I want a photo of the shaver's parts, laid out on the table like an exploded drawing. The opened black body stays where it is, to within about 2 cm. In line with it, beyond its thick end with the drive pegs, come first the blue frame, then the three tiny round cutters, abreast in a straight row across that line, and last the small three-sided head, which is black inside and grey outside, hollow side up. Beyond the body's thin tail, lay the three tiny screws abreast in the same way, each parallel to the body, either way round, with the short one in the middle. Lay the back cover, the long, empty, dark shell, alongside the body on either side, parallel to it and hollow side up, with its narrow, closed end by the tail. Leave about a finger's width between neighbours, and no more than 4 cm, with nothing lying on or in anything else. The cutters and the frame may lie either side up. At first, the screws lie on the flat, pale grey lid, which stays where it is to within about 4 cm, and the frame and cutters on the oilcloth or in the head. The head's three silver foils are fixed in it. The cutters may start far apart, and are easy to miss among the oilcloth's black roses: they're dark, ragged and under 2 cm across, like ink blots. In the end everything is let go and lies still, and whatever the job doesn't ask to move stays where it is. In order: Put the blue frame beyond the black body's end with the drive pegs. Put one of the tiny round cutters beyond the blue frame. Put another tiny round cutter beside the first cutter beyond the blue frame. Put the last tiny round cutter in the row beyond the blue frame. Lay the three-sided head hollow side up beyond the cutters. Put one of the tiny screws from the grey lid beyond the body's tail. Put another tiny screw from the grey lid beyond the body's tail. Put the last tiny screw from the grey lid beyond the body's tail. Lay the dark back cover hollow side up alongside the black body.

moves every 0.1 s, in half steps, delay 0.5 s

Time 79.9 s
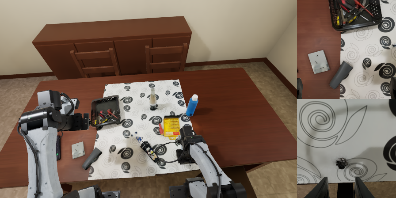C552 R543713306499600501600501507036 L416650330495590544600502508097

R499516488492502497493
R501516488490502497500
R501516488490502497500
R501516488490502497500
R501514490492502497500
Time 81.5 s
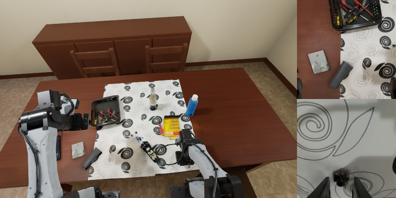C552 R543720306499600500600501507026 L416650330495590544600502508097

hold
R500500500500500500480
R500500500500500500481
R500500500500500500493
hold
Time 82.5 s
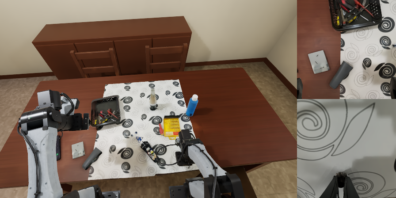C552 R543721305500600499600500506009 L416650330495590544600502508097

hold
R497482508504500502495
R497462514506500502505
R484442527510500503500
R470426546516500503500
R439442568512500503500
R416462582508504503500
R392482596502508502500
R379490609502512502500
R371494619502512502500
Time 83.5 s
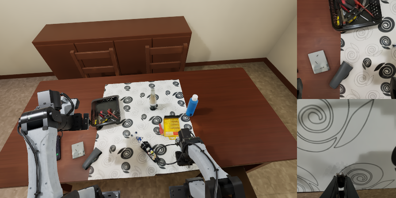C552 R541715306500600499600500508009 L416650330495590544600502508097

R369498618502512502500
R369496620502510502500
R369492618504510502500
R371490615504508502500
R373490611504508504500
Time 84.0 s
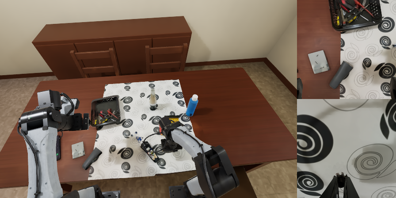C552 R520713324502600498599499511009 L416650330495590544600502508097

R397500594504506504500
R416512578504506504500
R450522546
R470528528
R485520513
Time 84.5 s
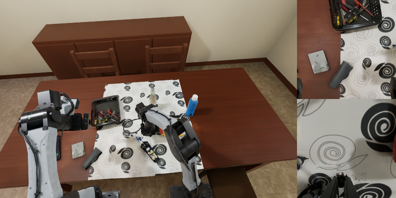C552 R492713348502600498600498509009 L416650330495590544600502508097

R487512513
R489504511
R491504509
R491506507
R494508506
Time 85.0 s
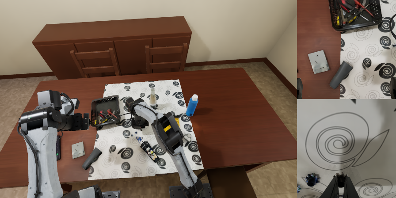C552 R483718357502600497600498506009 L416650330495590544600502508097

R494508506
R496510504
R496510502
R496508502
R498508500
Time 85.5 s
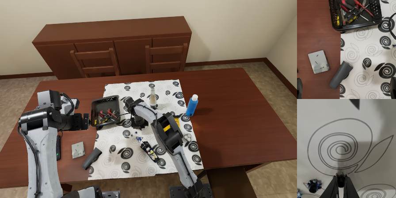C552 R482719358501600499600499506009 L416650330495590544600502508097

R498508500
R498508500
R498508500
R496504502
R496500502
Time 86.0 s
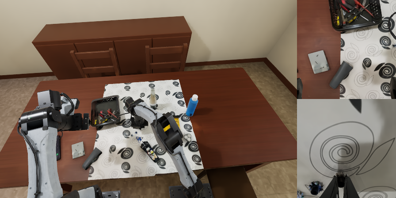C552 R482719358501600499600499506009 L416650330495590544600502508097

R496498502
R496496502
R496496502
R496496502
R498496502
R498496504
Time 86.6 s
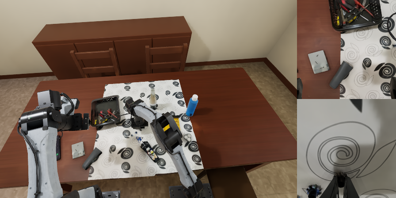C552 R482720358501600498600499506009 L416650330495590544600502508097

R498496502
R498498502
hold
hold
hold
R500498502500500500514
R500498502500500500514
R500500502500500500509
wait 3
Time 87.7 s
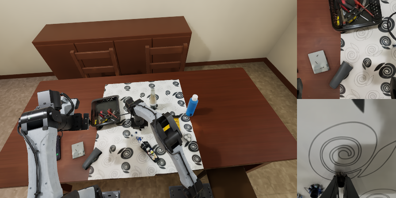C552 R481720358501600498600499506013 L416650330495590544600502508097

R498476504502500500500
R495450508504498502500
R506430506506496504500
R520424502508494505500
R561438491508484503500
R595444485508474505500
R640464478506464502500
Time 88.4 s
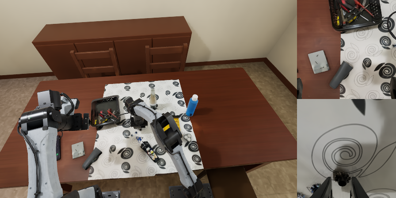C552 R481719359500600499600500506022 L416650330495590544600502508097

R666484476502456500500
R675494467500448498540
R673494465500442498540
R671488465502438500535
R669482467504436502518
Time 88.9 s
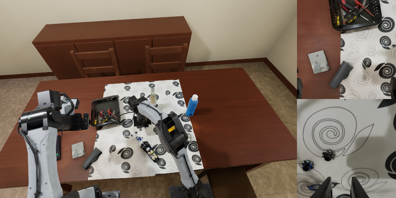C552 R492712355500600499599500514022 L416650330495590544600502508097

R665482466506436502508
R661486466506436500500
R637494468504440500500
R615502471504446498500
R572502477504458498500
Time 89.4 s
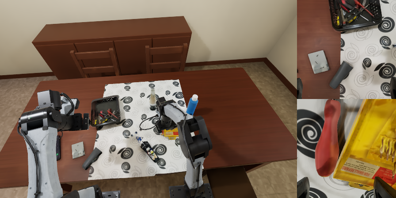C552 R524713350501600496593501536074 L416650330495590544600502508097

R544496479504468498500
R523490486504478498500
R517488489504488498500
R513488489504492498500
R513488489504496498500
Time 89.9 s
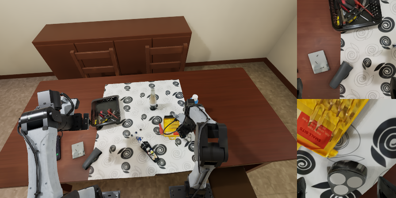C552 R555715345499600497578503562078 L416650330495590544600502508097

R513488489
R511488489
R509490493
R504496494
R504500496
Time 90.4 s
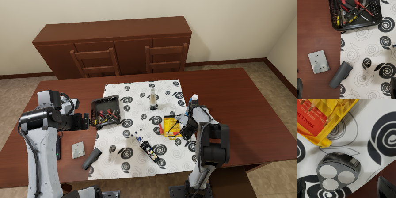C552 R556715345499600497572503569078 L416650330495590544600502508097

hold
hold
hold
hold
R498500500
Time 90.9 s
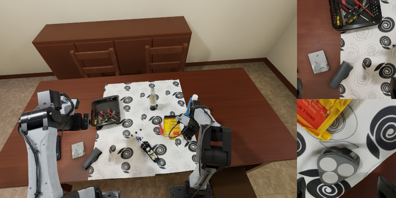C552 R557713344499600498572502569078 L416650330495590544600502508097

R496500500
R492506497500498500500
R488512497
R488524497
R492534497
R494538502
R494538504
R492534499492498501500
R492532493490498501500
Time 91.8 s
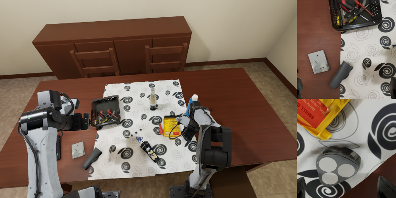C552 R557715344500600500572500569078 L416650330495590544600502508097

R492526493492498501500
R492524493492498501500
R491522491492498501500
R491522491492498501500
R490522493492498501500
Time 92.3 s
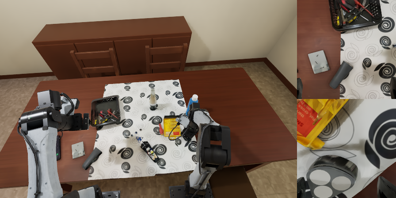C552 R558718345500600502572498569078 L416650330495590544600502508097

R492520495492498501500
R492516495494498502500
R492508499
R494502502
hold
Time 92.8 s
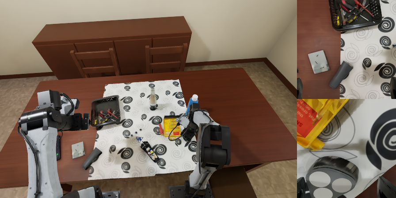C552 R558719345500600502572499569078 L416650330495590544600502508097

hold
hold
hold
R500498502500500500467
R500498502500500500467
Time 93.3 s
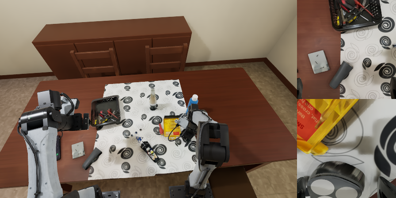C552 R557721344500600499571501570078 L416650330495590544600502508097

R502498502500500500484
R502498502500500500492
R502498502502500500493
R502498502502500498493
hold
hold
